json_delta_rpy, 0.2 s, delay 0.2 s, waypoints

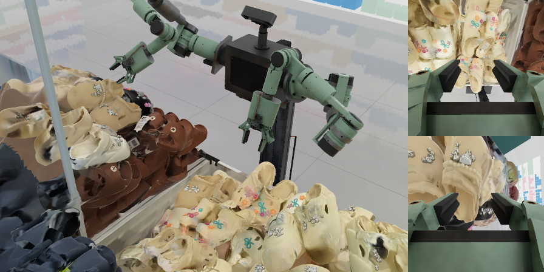R 446 -406 1366, 38 -68 -63, -9 -70 71, 54. L 388 289 1301, 19 -10 -98, 13 -98 13, 55. Camera 1489 1050 2248, -61 -55 -56, -67 74 0

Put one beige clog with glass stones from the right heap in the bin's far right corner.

{"right": {"position": {"x": 3.1, "y": -21.0, "z": -20.8}, "rotation": {"roll": 0.2, "pitch": 0.0, "yaw": -0.8}, "grip": 0.74}, "left": {"position": {"x": -0.9, "y": -0.6, "z": -2.2}, "rotation": {"roll": 0.3, "pitch": 0.2, "yaw": 0.2}, "grip": 0.74}}
